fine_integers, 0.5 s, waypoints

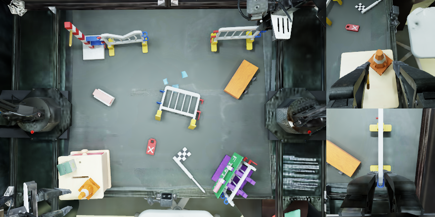R 281 -289 168, 0 25 -97, 100 3 1, 7. L -252 289 214, 4 -77 -64, -100 -5 0, 35. Camera 8 -8 853, 2 3 -100, 0 -100 -3
28137,-28851,16812,-20495,-21220,-2693,729,-25156,28898,21442,17432,-16685,8205,3524

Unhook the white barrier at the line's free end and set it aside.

28624,-28416,15720,-20298,-21027,-2822,0,-25137,28896,21425,17424,-16707,8231,3624
